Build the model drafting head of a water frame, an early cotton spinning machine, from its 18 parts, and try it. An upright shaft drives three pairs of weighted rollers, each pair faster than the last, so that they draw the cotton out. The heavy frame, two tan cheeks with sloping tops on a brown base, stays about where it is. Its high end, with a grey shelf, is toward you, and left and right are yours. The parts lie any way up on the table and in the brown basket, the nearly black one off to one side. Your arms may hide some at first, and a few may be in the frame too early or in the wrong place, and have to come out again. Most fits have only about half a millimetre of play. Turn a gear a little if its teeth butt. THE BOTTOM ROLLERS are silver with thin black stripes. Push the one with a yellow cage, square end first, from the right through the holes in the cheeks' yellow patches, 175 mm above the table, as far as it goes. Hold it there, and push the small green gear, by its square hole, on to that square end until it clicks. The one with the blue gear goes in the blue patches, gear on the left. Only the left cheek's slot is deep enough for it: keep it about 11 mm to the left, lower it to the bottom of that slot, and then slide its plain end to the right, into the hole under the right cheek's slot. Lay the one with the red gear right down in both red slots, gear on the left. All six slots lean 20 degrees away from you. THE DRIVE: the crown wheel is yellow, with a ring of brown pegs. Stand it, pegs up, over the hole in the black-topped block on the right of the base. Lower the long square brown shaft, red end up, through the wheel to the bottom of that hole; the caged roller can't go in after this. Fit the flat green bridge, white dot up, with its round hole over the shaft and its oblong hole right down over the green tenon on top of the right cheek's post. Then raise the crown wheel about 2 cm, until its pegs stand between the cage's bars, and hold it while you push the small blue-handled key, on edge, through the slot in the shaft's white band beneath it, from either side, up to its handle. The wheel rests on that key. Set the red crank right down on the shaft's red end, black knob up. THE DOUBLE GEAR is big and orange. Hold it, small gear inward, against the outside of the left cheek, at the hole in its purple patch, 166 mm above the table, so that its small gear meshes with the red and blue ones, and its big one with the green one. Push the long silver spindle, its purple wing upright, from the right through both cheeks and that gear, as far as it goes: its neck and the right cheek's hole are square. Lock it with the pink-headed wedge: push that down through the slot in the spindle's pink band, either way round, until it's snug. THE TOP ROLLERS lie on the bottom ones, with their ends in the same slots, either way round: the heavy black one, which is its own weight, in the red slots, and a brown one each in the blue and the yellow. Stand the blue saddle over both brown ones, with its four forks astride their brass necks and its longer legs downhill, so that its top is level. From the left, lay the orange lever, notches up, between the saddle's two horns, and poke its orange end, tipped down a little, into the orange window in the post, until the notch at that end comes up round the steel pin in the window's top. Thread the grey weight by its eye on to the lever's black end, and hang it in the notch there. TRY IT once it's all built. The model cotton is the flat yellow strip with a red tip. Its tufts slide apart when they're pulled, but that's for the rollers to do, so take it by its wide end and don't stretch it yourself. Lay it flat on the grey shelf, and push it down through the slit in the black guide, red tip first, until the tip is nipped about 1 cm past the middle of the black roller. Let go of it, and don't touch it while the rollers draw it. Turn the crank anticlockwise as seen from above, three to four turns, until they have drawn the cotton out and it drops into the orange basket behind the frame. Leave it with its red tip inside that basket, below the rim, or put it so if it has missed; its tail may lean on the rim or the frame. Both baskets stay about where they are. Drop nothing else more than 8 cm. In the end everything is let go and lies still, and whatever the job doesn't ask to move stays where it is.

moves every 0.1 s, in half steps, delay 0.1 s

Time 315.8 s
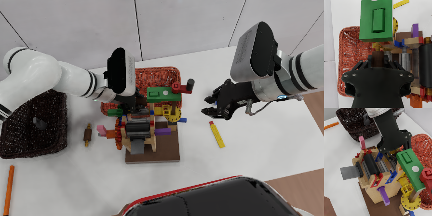C563 R525615310449585517531500595025e603582290 L484644329545585526505527404026e418573262

L497504493498504508500
L497504493
L497506493
L497506493
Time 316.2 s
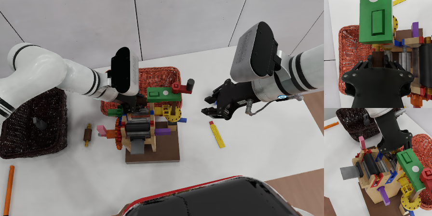C563 R525615310449585517531500595025e603582290 L484644329543586526503527404026e420571263

L497504493
L497504493
L497506493
L497506493
L497504493
L497504493
L497506493
L497506493
L497504493
L497500495499504506500
L497496495498508510500
L497496495498508508500
L504494499
L504494499
